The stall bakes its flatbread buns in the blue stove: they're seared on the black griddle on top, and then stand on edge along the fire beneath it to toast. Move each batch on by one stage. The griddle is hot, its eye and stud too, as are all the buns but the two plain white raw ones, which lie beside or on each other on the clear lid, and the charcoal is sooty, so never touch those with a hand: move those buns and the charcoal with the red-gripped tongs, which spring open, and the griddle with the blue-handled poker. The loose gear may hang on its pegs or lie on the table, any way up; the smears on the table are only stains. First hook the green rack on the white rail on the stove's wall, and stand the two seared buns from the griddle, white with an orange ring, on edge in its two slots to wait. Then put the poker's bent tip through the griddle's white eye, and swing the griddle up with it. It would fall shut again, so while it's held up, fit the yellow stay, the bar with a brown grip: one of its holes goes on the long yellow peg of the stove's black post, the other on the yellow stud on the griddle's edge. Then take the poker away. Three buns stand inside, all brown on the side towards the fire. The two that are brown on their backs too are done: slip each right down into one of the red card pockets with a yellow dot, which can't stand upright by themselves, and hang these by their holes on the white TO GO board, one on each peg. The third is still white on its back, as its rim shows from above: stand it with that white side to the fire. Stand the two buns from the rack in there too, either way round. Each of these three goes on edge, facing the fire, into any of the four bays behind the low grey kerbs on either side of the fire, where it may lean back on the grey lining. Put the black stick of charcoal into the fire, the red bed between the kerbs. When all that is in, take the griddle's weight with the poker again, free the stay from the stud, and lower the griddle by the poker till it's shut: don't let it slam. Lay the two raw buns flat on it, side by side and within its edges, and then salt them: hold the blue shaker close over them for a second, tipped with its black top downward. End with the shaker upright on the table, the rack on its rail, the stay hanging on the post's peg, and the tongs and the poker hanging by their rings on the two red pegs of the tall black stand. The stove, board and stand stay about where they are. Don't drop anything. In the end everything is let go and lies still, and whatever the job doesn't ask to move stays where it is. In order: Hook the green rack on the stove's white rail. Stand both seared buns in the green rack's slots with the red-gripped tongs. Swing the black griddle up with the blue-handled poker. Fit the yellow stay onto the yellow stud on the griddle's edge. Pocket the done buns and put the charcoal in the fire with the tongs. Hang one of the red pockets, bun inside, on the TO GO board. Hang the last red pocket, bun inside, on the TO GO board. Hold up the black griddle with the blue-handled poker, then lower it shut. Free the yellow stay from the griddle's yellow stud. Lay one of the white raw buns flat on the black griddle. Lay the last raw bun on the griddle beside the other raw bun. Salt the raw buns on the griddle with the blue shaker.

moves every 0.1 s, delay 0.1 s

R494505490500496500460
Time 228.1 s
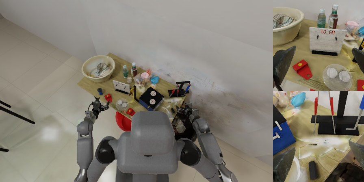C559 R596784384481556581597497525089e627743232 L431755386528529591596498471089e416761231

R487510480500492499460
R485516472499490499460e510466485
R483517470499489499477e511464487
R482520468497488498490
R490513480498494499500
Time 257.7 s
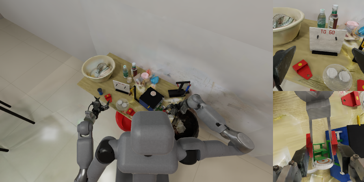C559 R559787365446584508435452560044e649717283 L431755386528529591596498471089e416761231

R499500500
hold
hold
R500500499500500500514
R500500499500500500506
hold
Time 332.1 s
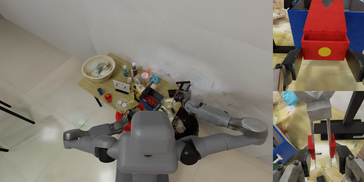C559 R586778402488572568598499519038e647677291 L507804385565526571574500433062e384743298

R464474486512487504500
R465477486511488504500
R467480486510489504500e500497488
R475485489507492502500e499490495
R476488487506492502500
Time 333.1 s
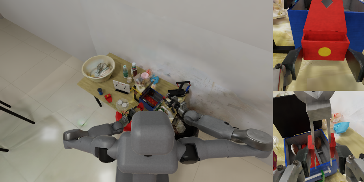C559 R556760390454543577584494554038e650682278 L507804385565526571574500433062e384743298

R477503485506491503500
R472502483509489503500
R482505487505493503500
R486508490504494503500
R485510491506493502500
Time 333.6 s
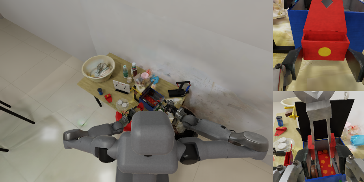C559 R544761383440531573574489566038e651692277 L507804385565526571574500433062e384743298

R486511492505494503500
R490509494504496503500
R495509497502497502500
R497510498501498501500
R499509499
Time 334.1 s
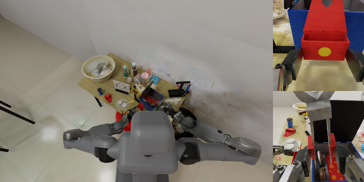C559 R538765380432524570568485571038e651707272 L507804385565526571574500433062e384743298

R498508499501499501500
R498508499
R499507499501499501500
R498506499501498501500
R499504500
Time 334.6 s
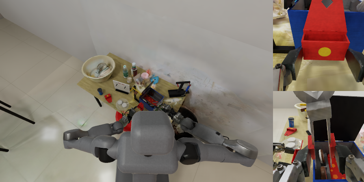C559 R537769379431522569567484573038e650713270 L507804385565526571574500433062e384743298

hold
hold
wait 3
R500506500501500500500
R501511501502500501500
R501513502
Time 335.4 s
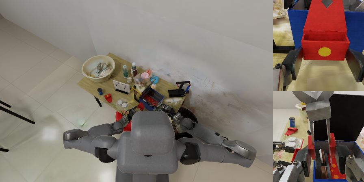C559 R537770379430520568566483573038e650716269 L507804385565526571574500433062e384743298

R501508502
R501505502
R501507501
R502509501
R501508501
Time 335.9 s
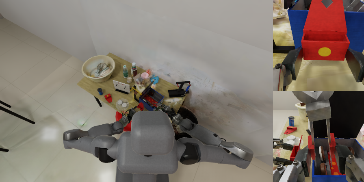C559 R537774380430520569567483573038e648722268 L507804385565526571574500433062e384743298

R501507501
R501505501
R501502501
hold
hold
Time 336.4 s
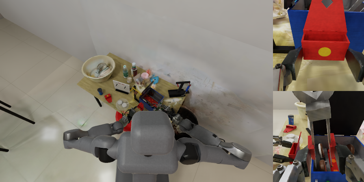C559 R538777380430520569567484573038e648724267 L507804385565526571574500433062e384743298

hold
R500500500501500500490
hold
R500501500500500500485
R500501500500500500488
R500501500500500500490
R500501500500500500492
